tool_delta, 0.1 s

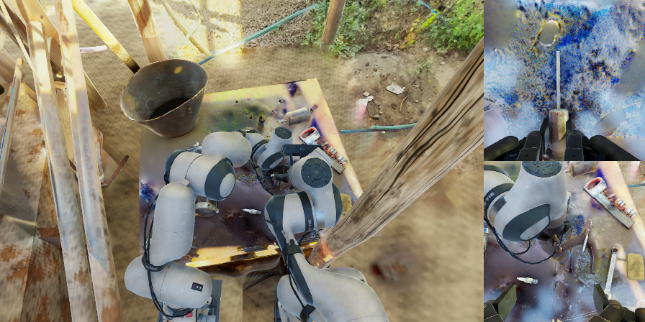R 171 887 492, 3 89 46, 100 -1 -5, 89. L 147 1251 695, -2 100 -1, 94 2 34, 22. Camera 1273, -1 84 54, 100 1 0

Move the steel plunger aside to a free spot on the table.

L507507502498500498478
